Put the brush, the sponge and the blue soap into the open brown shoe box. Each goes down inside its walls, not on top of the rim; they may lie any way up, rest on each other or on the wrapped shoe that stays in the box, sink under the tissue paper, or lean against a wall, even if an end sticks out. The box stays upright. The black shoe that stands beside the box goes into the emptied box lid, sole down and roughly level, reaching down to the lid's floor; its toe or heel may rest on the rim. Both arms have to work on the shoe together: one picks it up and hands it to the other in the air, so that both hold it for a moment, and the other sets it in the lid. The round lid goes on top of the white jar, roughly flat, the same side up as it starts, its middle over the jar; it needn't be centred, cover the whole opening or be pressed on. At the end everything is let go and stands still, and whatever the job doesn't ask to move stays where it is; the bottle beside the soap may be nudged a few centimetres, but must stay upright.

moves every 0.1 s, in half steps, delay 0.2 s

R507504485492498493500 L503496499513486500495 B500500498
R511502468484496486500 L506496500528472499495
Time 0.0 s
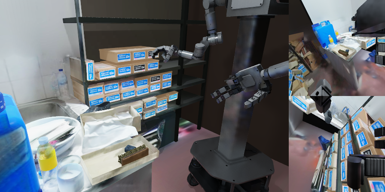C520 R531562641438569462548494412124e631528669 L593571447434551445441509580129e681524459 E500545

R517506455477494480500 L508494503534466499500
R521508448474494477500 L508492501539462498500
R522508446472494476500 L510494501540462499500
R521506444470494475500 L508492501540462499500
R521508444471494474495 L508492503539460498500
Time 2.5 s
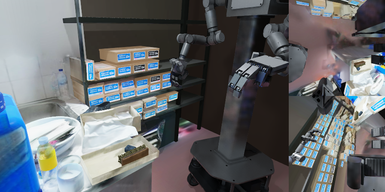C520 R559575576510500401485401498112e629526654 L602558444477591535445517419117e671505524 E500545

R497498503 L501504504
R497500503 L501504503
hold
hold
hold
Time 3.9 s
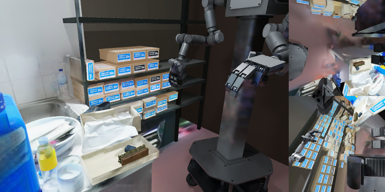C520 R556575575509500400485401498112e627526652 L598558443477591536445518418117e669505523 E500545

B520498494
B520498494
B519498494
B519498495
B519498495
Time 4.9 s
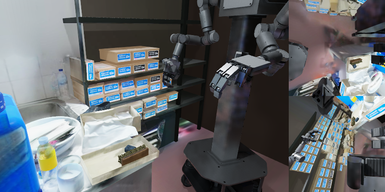C520 R544575575507500400485401499112e617526650 L582558442478591536443518420117e656505520 E500545

B520498495
B519498495
B519498494
B519498494
B519498494
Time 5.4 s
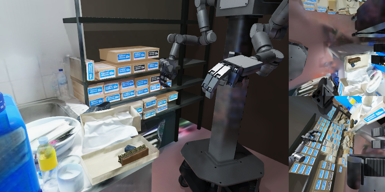C520 R538575574506500400485401499112e611526648 L575558441478591536442518421117e649505518 E500545

B520498494
B520498495
B520499495
B520499495
B520499494
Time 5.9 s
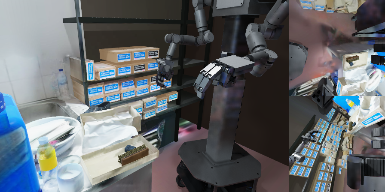C520 R532575575504500400485401499112e606526648 L567558441479591537441518421117e642505517 E500545

B520498494
B519498494
B519498495
B519498495
B520498495
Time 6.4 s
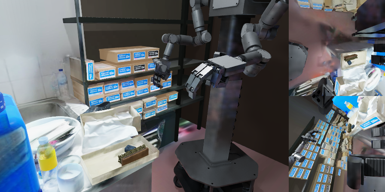C520 R526575574503500400485401499112e601526647 L559558440479591537440518422117e636505515 E500545

B520498494
B520498494
B520499494
B519499494
B519499495
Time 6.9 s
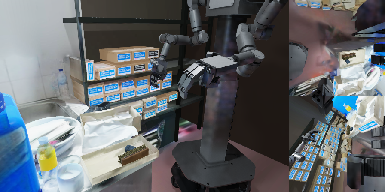C520 R520575575502500400485401500112e596526646 L551558440480591537439518423117e629505514 E500545

B519498494
B520498495
B520498494
B520498494
B520498494
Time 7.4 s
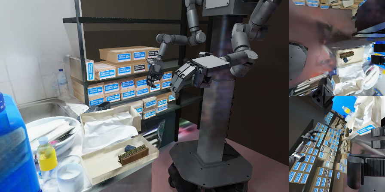C520 R514575575500500400485401500112e591526645 L544558440480591537438518424117e622505513 E500545

B520498495
B520499495
B520499495
B519499494
B519498494
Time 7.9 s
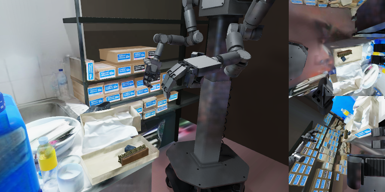C520 R508575575499500400485401500112e586526644 L536558439481591538437518424117e615505512 E500545

B519498494
B519498494
B520498495
B520499495
B520499495
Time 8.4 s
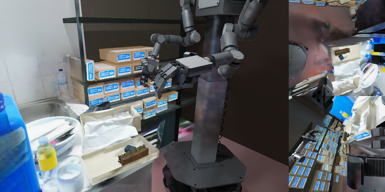C520 R502575575498500400485401500112e581526644 L528558439481591538436518425117e609505511 E500545

B520499494
B520498494
B520498494
B520498494
B519498495
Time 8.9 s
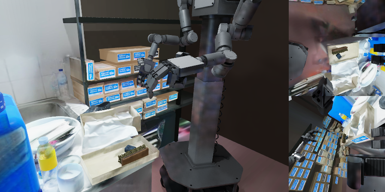C520 R496575576497500400485401500112e576526643 L520558439482591538435518426117e602505510 E500545

B519498495
B519498495
B520499494
B520499494
B520499494
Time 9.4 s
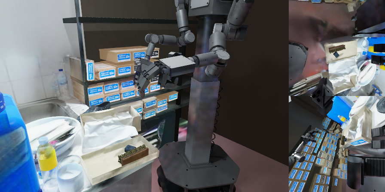C520 R490575576495500400485401500112e571526643 L513558440482591538434518427117e595505509 E500545

B520498494
B520498495
B520498495
B520498495
B519499494
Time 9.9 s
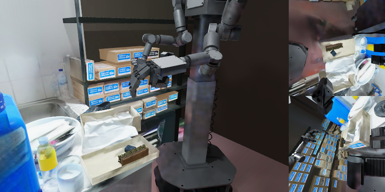C520 R484575577494500400485401501112e566526642 L505558440483591539433518428117e588505508 E500545

B519499494
B519499494
B520498494
B520498495
B520498495
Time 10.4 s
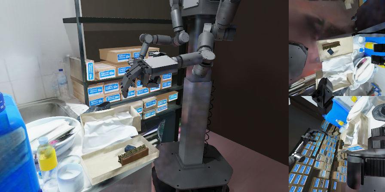C520 R478575578493500400485401501112e560526642 L497558440483591539432518429117e581505508 E500545

B520498495
B520498494
B520499494
B520499494
B519499494
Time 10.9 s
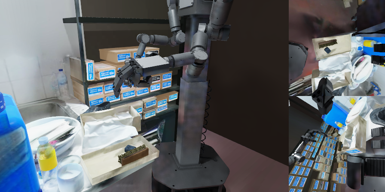C520 R472575578492500400485401501112e555526641 L490558441484591539431518430117e574505507 E500545

B519498494
B519498495
B520498495
B520498495
B520499494
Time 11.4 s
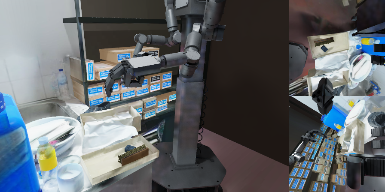C520 R466575579490500400485401501112e550526641 L482558442484591539430518430117e567505507 E500545

B520499494
B520499495
B520498495
B520498495
B520498494
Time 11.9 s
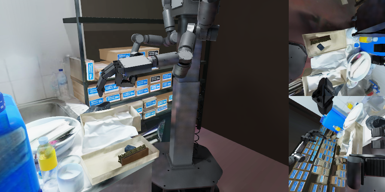C520 R460575580489500401485401501112e545526641 L474558442485591540430518431117e561505506 E500545

B519498494
B519499494
B519499494
B520499495
B520499495
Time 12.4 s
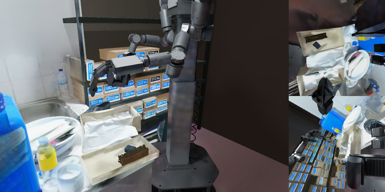C520 R454575581488500401485401502112e540526641 L467558443485591540429518432117e554505506 E500545

B520498494
B520498494
B520498494
B520498494
B520499495
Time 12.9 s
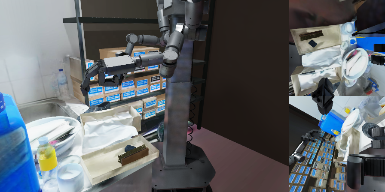C520 R448575582486500401485401502112e535526641 L459558444486591540428518433117e547505506 E500545

B520499495
B519499495
B519498495
B519498494
B520498494
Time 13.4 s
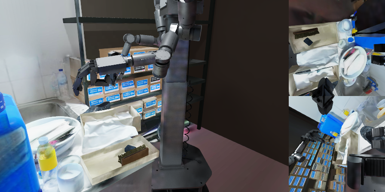C520 R443575583485500401485401502112e529526641 L451558445486591540427518434117e540505506 E500545

B520498494
B515499496
B510499497
B505499499
hold
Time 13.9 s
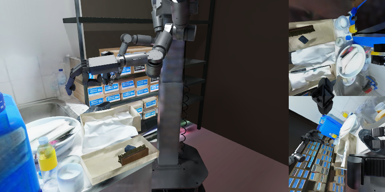C520 R437575584484500401485401502112e525526641 L444558446487591540426518435117e534505506 E500545

hold
hold
R500514500e500514502 L500514500e500514500
R500528500e500528502 L500526500e500528500
R500534500e502536500 L500534500e500536500
R500536500e502536500 L500536500e500536498
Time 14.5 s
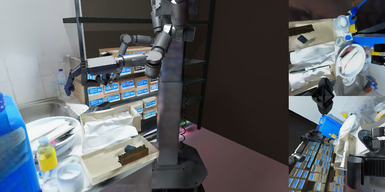C520 R436577585484500401485401502112e524527641 L443559446487591540426518435117e533507506 E500545

R500536500e502536500 L500536500e500536498
R500534498e502536500 L500536500e500536500
R500534500e500536500 L500536500e500536500
R500536500e502534502 L500536500e500536500
R500536500e502534500 L500536500e500536500
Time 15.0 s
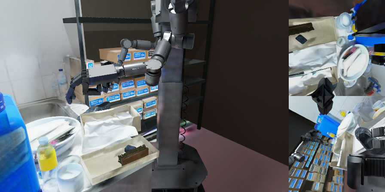C520 R436586585484500401485401502112e524536641 L443568446487590541426518435117e533515506 E500545

R500536500e502534500 L500534500e500536500
R500534500e502536502 L500534500e500536500
R500534500e502536502 L500536500e500536500
R500536500e502534500 L500536500e500536500
R500536500e502534500 L500534500e500534500
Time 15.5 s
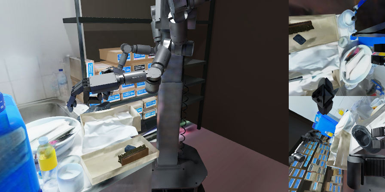C520 R436594585484500401486401502112e524545641 L443577446487590541426518435117e533524506 E500545

R500534500e502536500 L500534500e498536500
R500534500e502536500 L500536500e500536500
R500536500e502534502 L500536500e500536498
R500536500e502534502 L500534500e500536500
R500536500e502536500 L500536500e500536500
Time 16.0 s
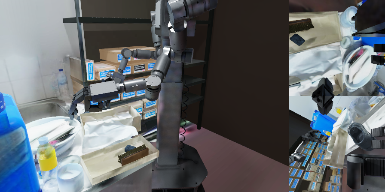C520 R436603585484500401486401502112e524554641 L443586446487590541426518435117e533533506 E500545

R500536498e502536500 L500536500e500536500
R500534498e502534500 L500534500e500536500
R500534500e502534500 L500536500e500536500
R500534500e502536502 L500536500e498536500
R500536500e502536502 L500534500e498536500
